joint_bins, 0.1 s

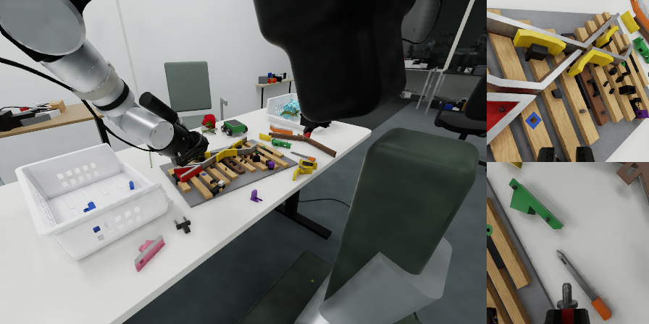R joints -13 -82 71 -130 17 45 54, 141 -296 114, 39 7 -92, -58 -76 -30, 10. L joints -51 69 -89 -96 33 -12 32, 272 154 118, 27 -71 -65, -49 -69 53, 16. Camera -295 509 447, 62 -62 -48, -70 -71 0

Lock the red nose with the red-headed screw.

126 129 128 126 124 129 128 0 133 129 134 124 132 131 128 43
